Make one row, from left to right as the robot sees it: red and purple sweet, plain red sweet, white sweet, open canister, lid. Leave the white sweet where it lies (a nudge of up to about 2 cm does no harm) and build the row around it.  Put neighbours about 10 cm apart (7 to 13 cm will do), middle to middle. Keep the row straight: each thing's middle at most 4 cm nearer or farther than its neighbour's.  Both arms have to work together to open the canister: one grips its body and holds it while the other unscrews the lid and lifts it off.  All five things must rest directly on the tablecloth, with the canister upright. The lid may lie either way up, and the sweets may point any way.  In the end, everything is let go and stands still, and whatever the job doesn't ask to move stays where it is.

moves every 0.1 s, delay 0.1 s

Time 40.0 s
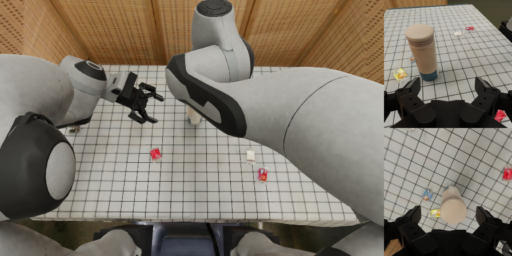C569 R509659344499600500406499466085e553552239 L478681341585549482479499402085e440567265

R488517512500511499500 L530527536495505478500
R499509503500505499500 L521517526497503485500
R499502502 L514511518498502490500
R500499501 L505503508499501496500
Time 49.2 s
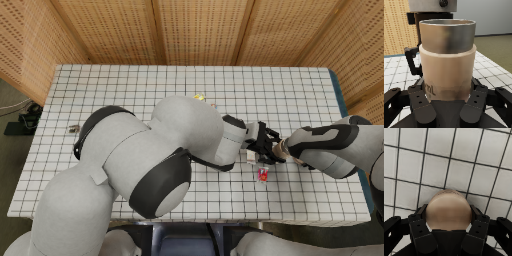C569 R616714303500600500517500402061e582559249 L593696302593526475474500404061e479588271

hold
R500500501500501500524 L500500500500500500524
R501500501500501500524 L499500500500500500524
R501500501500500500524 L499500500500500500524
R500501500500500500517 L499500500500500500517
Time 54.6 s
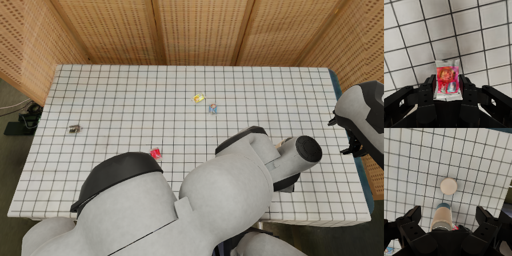C569 R616657303500600500517500401085e557548210 L569706286499600499401499515036e487572242

L448496516500471499490
L444496517500469499490
L444497516500470499490
L445498516500470500490
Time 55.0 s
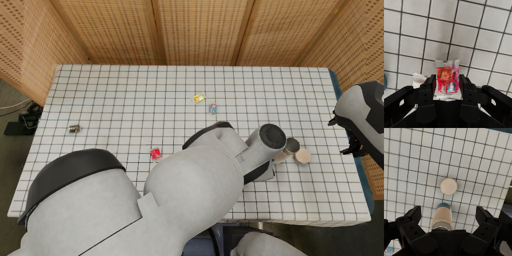C569 R616657303500600500517500401085e557548210 L546705294500600499405499470036e478565241

L446498517501469500490
L447502517501470500490
L447506516501470499490
L457514513500475499490
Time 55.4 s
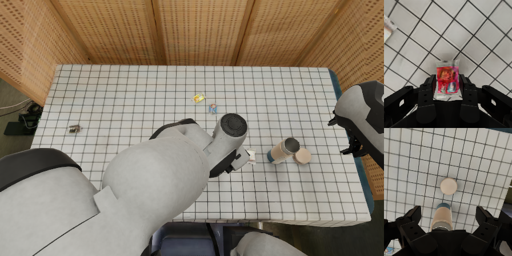C569 R616657303500600500517500401085e557548210 L523706301500600499429499429036e471561242

L468519510500481500490
L488519504500490500490
L499517502
L504508500
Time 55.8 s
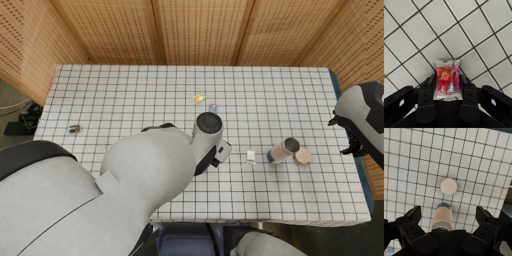C569 R616657303500600500517500401085e557548210 L514713303500600499442499418036e471562244

L501502502
L500499502
hold
hold
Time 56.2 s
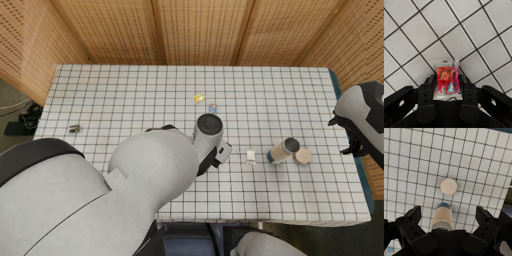C569 R616657303500600500517500401085e557548210 L515714303500600499442499418036e472563245

hold
L500499500500500500540
L500499500500500500540
L496486500500502500540
L493473500500504500540
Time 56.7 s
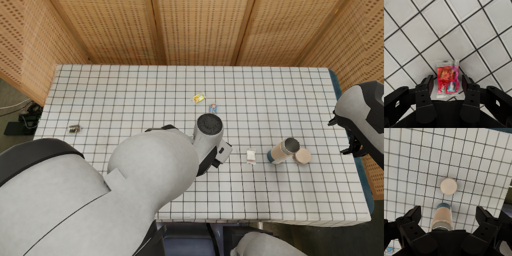C569 R616657303500600500517500401085e557548210 L514712303500600499441500419055e469561244

L470467501500511500530
L449474502500517500521
L433489503500518500512
L434495503501518500500
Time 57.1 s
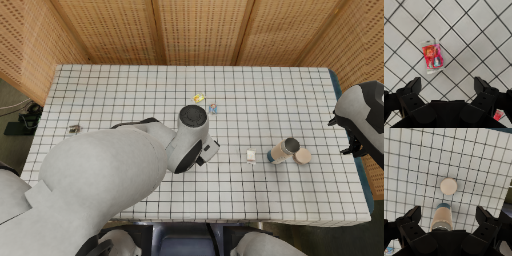C569 R616657303500600500517500401085e557548210 L496701304500600499425499433085e456555239

L437502502501519500500
L436506502501519500500
L445517503500517500500
L455526503500516500500
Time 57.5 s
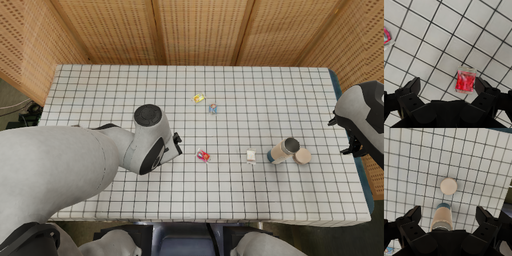C569 R616657303500600500517500401085e557548210 L469704304500600499410500457085e448553240

L479530502501509500500
L495526502501503500500
L505512501
L502503502
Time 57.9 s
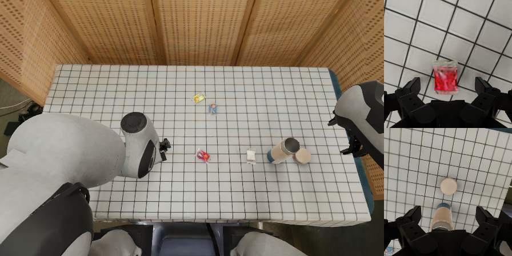C569 R616657303500600500517500401085e557548210 L465714304500600499406499465085e452556247

L498499502
hold
hold
hold
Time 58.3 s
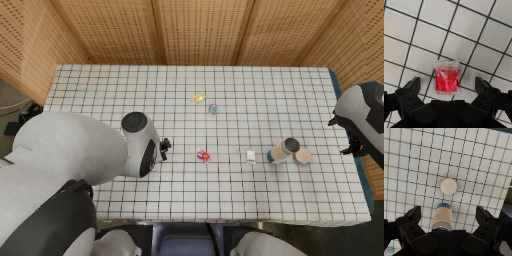C569 R616657303500600500517500401085e557548210 L464714305500600499406500465085e452556247

hold
L500500501500500500460
L500501501500500500460
L500501500500500500460
L500501500500500500460
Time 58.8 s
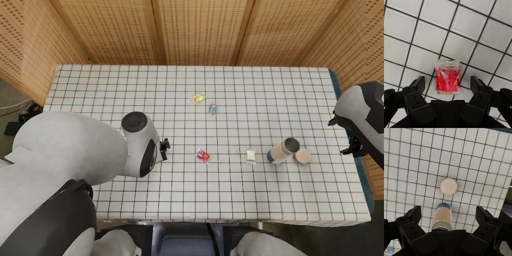C569 R616657303500600500517500401085e557548210 L464714305500600499406500465061e452556247

L500501500500500500460
L500500500500500500460
L500500500500500500460
L501500500500500500462
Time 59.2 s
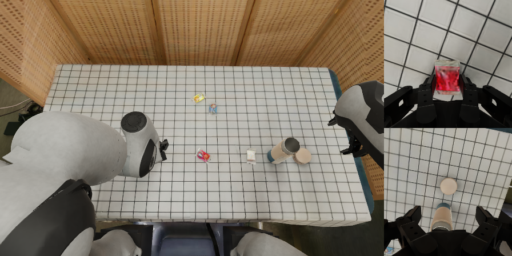C569 R616657303500600500517500401085e557548210 L464714305500600499406500465037e451556247

L500491500500500500463
L500481500500500500463
L500477499
L499480498
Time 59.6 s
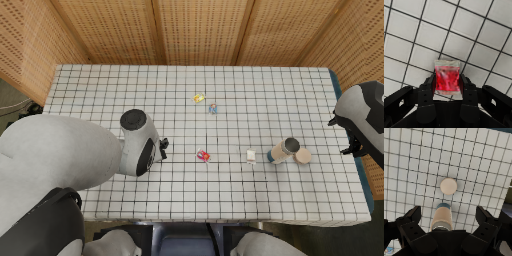C569 R616657303500600500517500401085e557548210 L464708305501600500406500465037e449554243

L499492498
L500498499
hold
hold
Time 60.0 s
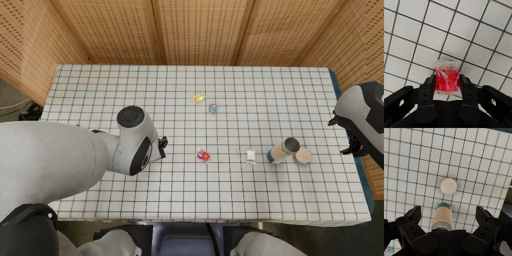C569 R616657303500600500517500401085e557548210 L464706305500600499406500465037e446553240

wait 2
L514499499
L527499499
L548498499
L556498499
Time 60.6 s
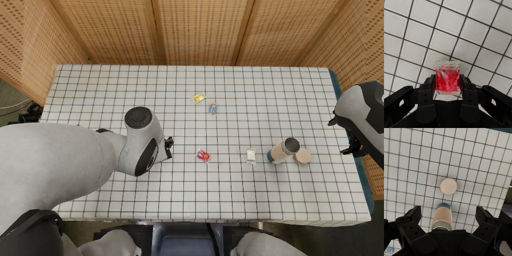C569 R616657303500600500517500401085e557548210 L474705305500600500406500465037e449553240

L560497499
L558498498
L557498499
L558498499
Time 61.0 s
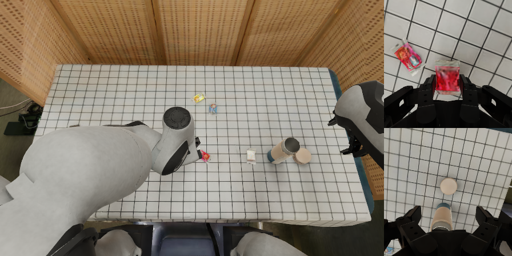C569 R616657303500600500517500401085e557548210 L500704304500600500406500465037e458556241

L559498499
L558499500
L557504500
L556507500
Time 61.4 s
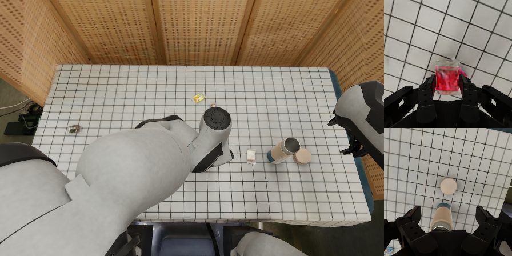C569 R616657303500600500517500401085e557548210 L525704303501600500406500465037e468561243

L543515501
L532520501
L513519502
L504514502
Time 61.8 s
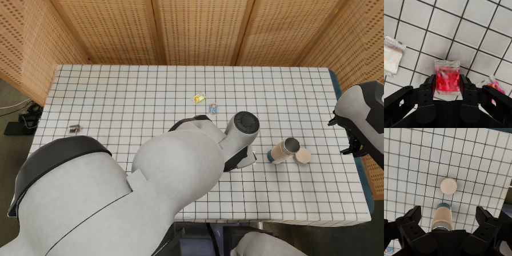C569 R616657303500600500517500401085e557548210 L540712303500600499406500465037e478567247

L499504501
hold
hold
hold
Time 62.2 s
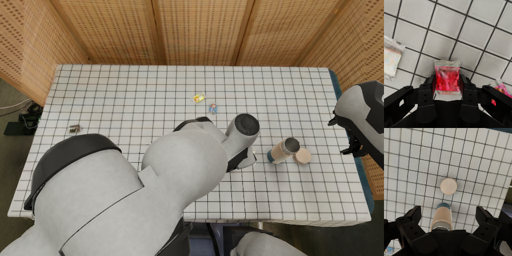C569 R616657303500600500517500401085e557548210 L539713303500600499406500465037e479569248

hold
L500499500500500500540
L499499500500500500540
L499486500500500500540
L499473500500500500539
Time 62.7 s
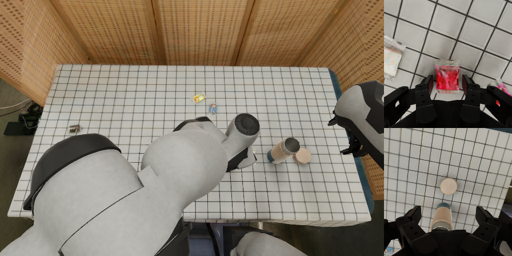C569 R616657303500600500517500401085e557548210 L539712303500600499407500464055e477567247

L499453500500500500530
L498444500500500501521
L498447500500500501512
L499454499
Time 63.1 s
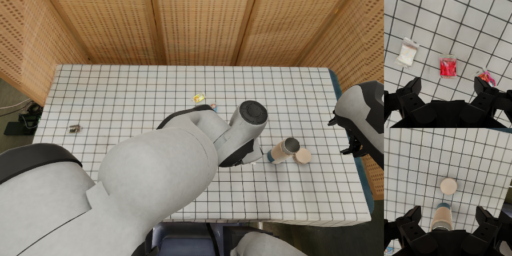C569 R616657303500600500517500401085e557548210 L539689303501600499406500465085e469560241

L499471500
L499480500
L499493500
hold
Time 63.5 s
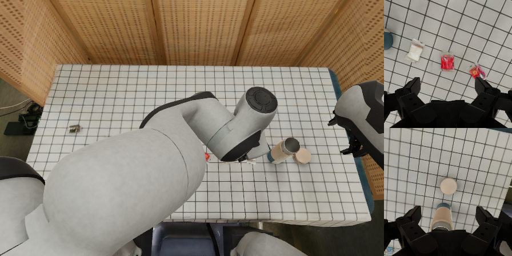C569 R616657303500600500517500401085e557548210 L539680303500600499406500465085e463556237

hold
hold
hold
hold
hold
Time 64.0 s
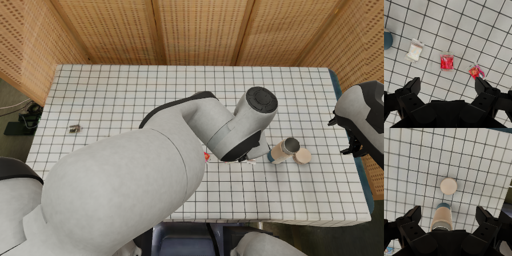C569 R616657303500600500517500401085e557548210 L539680303500600499406500465085e463556237

hold
hold
hold
hold
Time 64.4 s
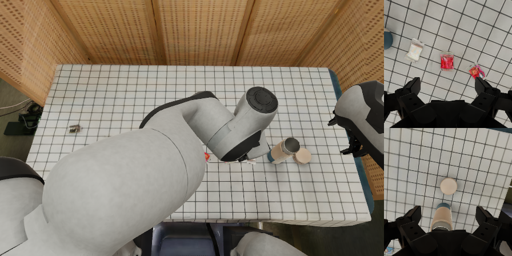C569 R616657303500600500517500401085e557548210 L539680303500600499406500465085e463556237

hold
hold
hold
hold
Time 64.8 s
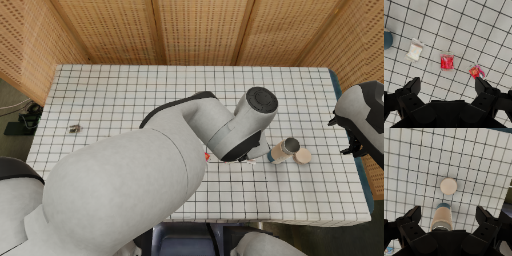C569 R616657303500600500517500401085e557548210 L539680303500600499406500465085e463556237

hold
hold
hold
hold
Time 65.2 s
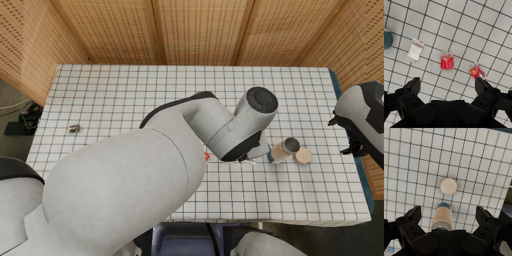C569 R616657303500600500517500401085e557548210 L539680303500600499406500465085e463556237

done
